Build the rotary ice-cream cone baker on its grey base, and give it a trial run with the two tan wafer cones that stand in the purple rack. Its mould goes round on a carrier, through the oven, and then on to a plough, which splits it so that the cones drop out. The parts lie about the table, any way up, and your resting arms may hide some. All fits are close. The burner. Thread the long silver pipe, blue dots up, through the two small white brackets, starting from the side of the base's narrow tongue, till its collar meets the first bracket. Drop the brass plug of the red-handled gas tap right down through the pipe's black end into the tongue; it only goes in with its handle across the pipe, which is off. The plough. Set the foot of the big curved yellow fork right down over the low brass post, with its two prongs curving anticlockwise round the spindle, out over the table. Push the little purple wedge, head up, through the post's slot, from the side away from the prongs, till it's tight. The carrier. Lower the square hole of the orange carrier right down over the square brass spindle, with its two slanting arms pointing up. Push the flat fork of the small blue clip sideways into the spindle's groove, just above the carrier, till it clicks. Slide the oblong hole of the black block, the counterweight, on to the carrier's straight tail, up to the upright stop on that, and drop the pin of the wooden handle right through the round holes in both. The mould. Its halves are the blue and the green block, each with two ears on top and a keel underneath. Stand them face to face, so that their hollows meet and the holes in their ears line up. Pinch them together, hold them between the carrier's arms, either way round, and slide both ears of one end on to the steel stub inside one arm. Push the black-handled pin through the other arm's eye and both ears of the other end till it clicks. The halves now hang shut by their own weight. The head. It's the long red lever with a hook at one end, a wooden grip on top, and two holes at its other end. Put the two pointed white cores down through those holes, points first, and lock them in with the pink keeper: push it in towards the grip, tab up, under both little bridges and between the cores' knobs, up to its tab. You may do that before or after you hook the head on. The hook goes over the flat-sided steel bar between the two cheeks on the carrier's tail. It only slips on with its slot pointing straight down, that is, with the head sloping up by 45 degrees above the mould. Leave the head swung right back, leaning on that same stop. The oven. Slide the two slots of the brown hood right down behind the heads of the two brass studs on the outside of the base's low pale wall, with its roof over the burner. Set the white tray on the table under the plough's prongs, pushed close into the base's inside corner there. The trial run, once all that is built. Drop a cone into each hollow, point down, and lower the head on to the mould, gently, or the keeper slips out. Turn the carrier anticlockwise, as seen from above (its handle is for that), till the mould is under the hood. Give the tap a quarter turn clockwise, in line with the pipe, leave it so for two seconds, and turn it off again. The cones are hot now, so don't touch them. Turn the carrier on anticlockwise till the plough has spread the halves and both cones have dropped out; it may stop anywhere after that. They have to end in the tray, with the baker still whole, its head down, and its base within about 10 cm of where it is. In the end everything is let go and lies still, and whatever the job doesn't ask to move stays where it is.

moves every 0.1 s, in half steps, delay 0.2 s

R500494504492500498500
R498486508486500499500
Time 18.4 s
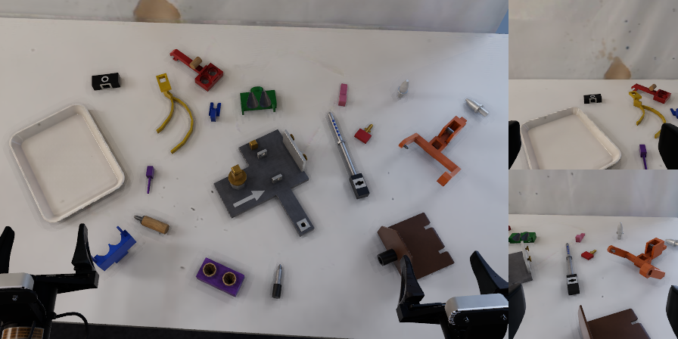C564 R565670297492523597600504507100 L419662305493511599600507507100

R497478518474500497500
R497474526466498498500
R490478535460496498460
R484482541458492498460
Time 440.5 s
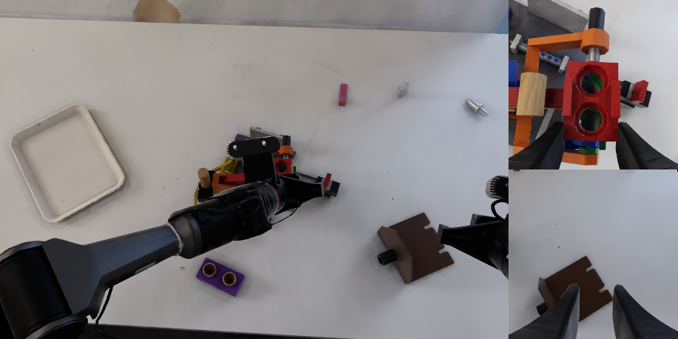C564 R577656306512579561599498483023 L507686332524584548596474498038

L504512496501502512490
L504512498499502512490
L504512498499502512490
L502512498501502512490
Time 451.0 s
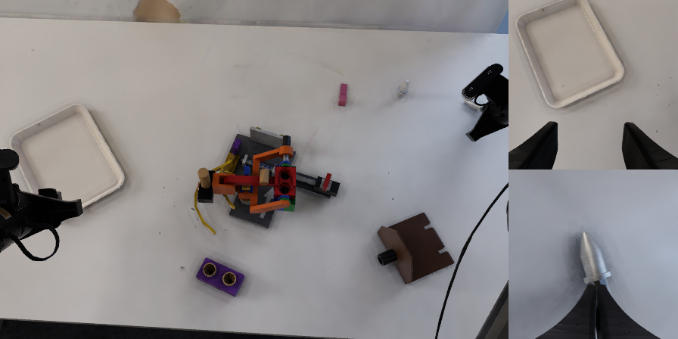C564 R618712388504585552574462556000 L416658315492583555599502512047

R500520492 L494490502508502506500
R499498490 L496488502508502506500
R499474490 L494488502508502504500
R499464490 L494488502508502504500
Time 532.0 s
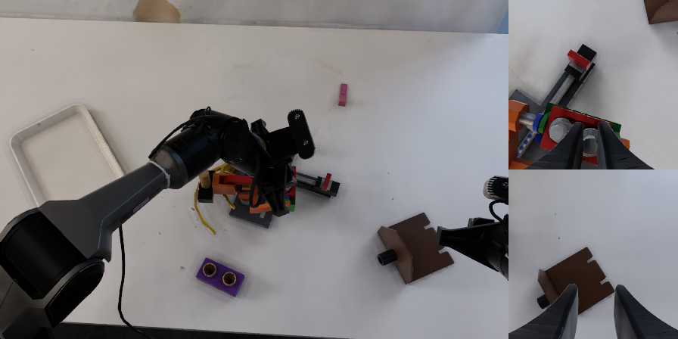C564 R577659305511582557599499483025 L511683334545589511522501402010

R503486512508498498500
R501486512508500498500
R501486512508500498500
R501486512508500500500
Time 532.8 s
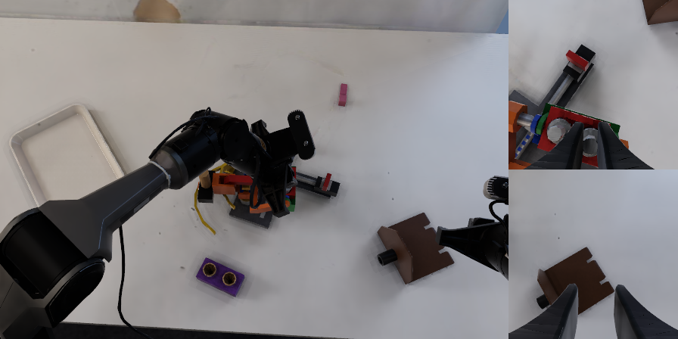C564 R577659305511582557599498483025 L512683334545588511522501402010

R501486512508498498500 L498512500498500500490
R501486512508498498500 L498512500
R501486512508498498500 L498514502
R501486512508498498500 L498516502
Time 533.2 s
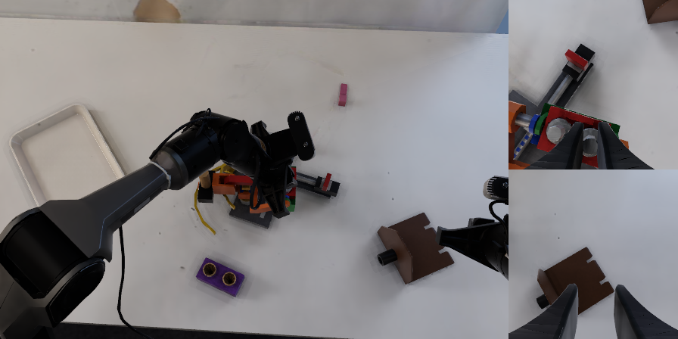C564 R577659305511582557599498483025 L512685334545588510522500402010

R501486512508498498500 L498514502
R501488510508498498500 L498508502
R500490508506500500500
R500492504
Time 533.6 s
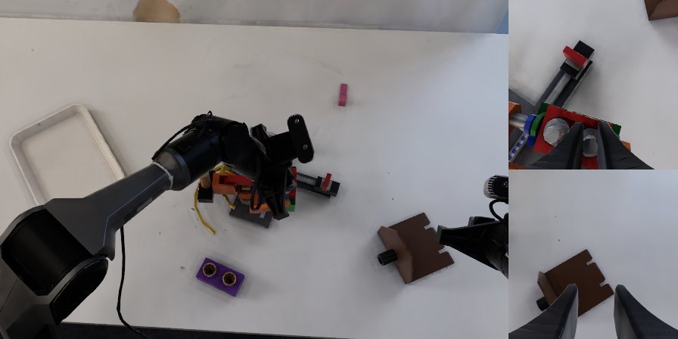C564 R577658306511581558599498483025 L512687334545589510522500402010

R500494502
R500494502
R500494502
R500494502
R500494502
R500494502
R500494502
R500496502
R500496502
R500496502
R500496502
R500496502
R499490522500500500508 L500500500498500500514
R500484542500500500508 L500500500498500500507
R497482566498502502500 L492484498
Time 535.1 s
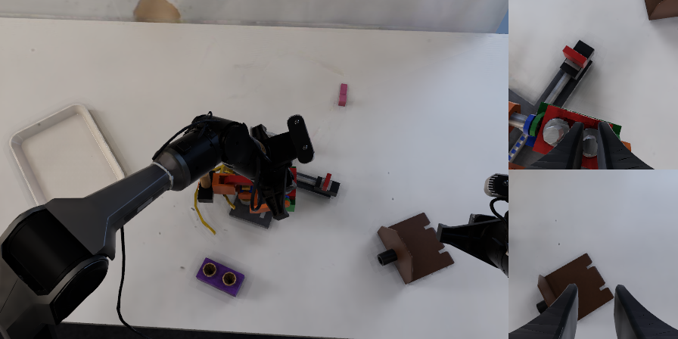C564 R577657306511580560599498484028 L512687334545589510522500402013

R496488582 L484468497
R494492578496504502500 L482460495
R492498579 L466446500502496500500
R488504583494502502500 L452438507504490500500
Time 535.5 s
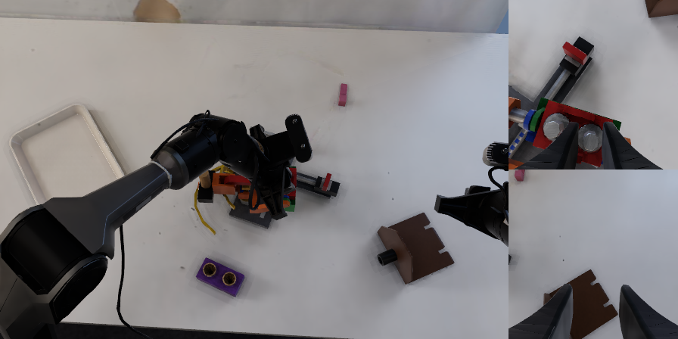C564 R577654318511581558599499483032 L510686333545589508522498402017

R488504583 L443438511504486502500
R484510585496502502500 L429450512502480502500
R480514585 L419458512500474504500
R480518581496502500500 L417462514500472504500
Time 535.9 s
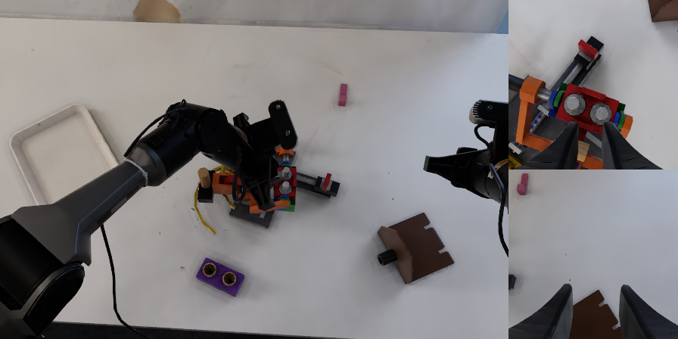C564 R575655331510582556598500483032 L503676335546588514529500404017

R478522581 L417464512502470504500
R474526579496502500500 L416464508502470504500
R474528575 L418468506502472502500
R472532574 L418468504502470502500
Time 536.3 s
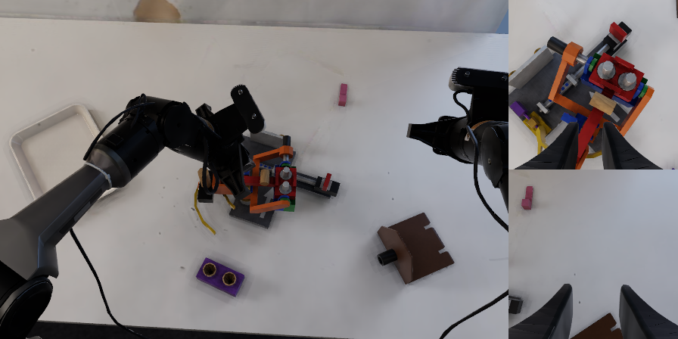C564 R571658345510584554598500482032 L490671338542588521545500411017

R470536574498502500500 L416470500502470502500
R468536572 L420472498502470504500
R466540568496500500500 L420474496502470504500
R463544566 L419474492502470502500
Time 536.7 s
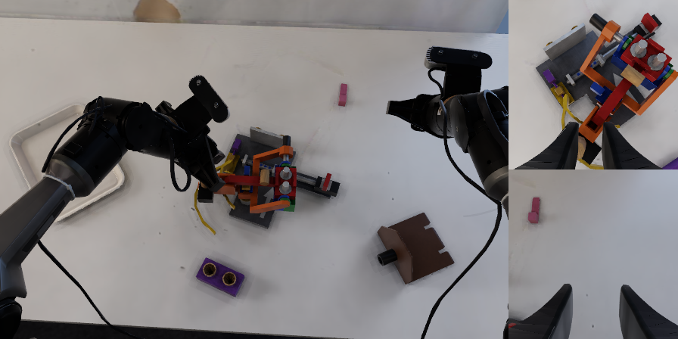C564 R566664357510584553598500481032 L477667339538588529559501419017

R463544562 L421476490502470502500
R463550560 L423476488502470502500
R461552560498502500500 L423478484502470502500
R461552556 L425480484502470502500
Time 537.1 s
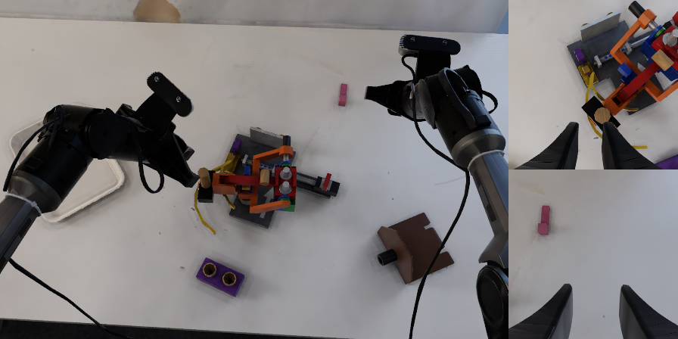C564 R560671367509585551598500482032 L465663339532587536572502431017

R459554552 L427482480502470502500
R457558550498500500500 L427484478502470502500
R458558546 L429484478502470502500
R458560542 L429486476504470502500
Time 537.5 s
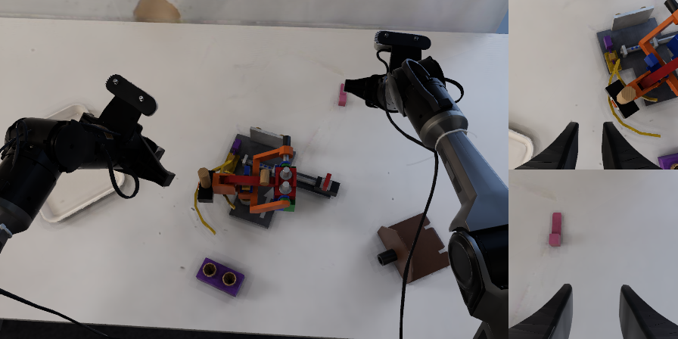C564 R553680376509586550598500481032 L453660336526587543583503444017

R456562540 L428488472504468502500
R458562540 L432488472504470502500
R460566538498498500500 L428488468504466502500
R462570536 L422488462506462502500
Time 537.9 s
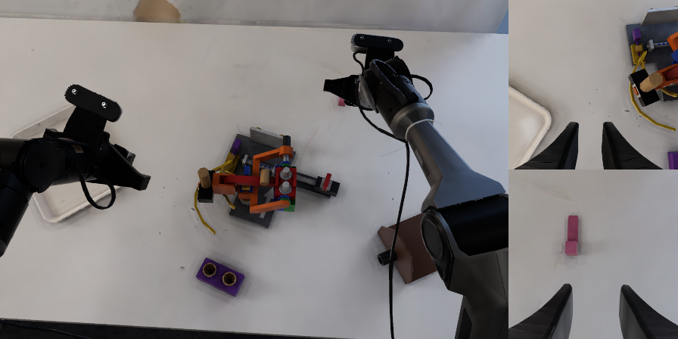C564 R546691383509586549598500482032 L443659333518586548591503459017

R473550525 L438492469504470502500
R487540521 L438494465504468502500
R497532520 L436494461504466500500
R499522518 L446494467504472500500
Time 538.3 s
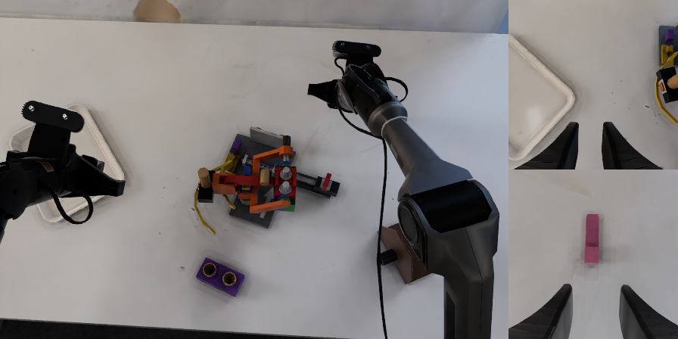C564 R541700387508587548598500483032 L433657328510584553597504476017

R501520512 L450496467504474502500
R505514510 L454498466504474502500
R505512510 L456498466504474502500
R504510508 L462498472502480502500
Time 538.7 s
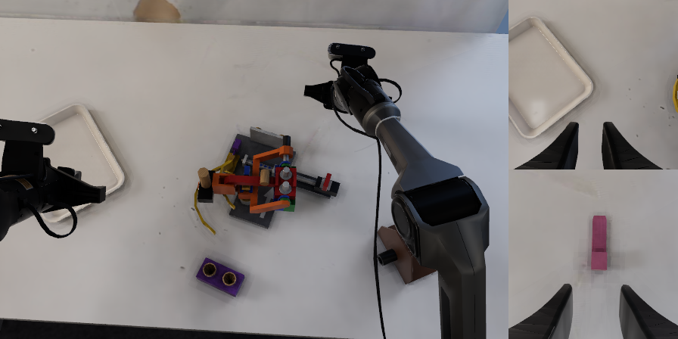C564 R540703389508587548599500483032 L425657323502583556600503492017

R506508506 L469498476502482502500
R506506504 L473500477502486502500
R506504504 L477500479502486502500
R506502504 L479498483502488504500
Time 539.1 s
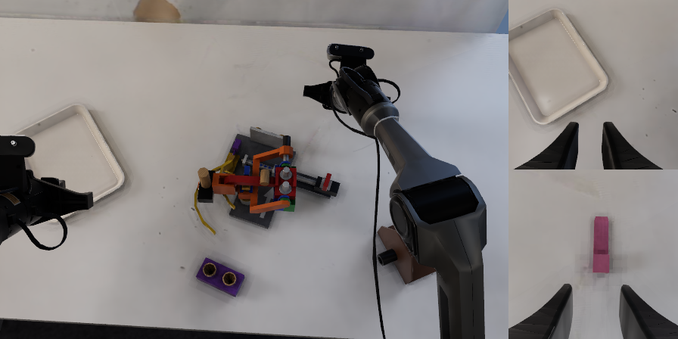C564 R540704389508587548599500483032 L420657319497582557600502502017

R506502502 L481498485502488502500
R504502502 L479498483502488502500
R504502502 L483498487500492502500
R504502502 L485498489500494504500
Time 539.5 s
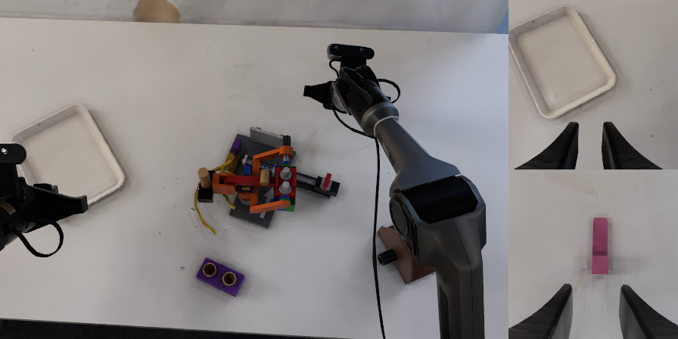C564 R541704390508587549599500483032 L418657317494581558600502508017

L487498489500494504500
R504500500 L489498491
L491498490
L494498492
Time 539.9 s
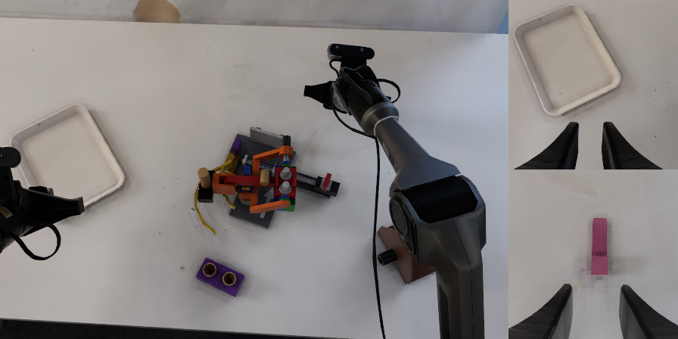C564 R541705390508587549599500483032 L417657317492581558599502510017

L494496494
L494496494
L496496494
L496496494
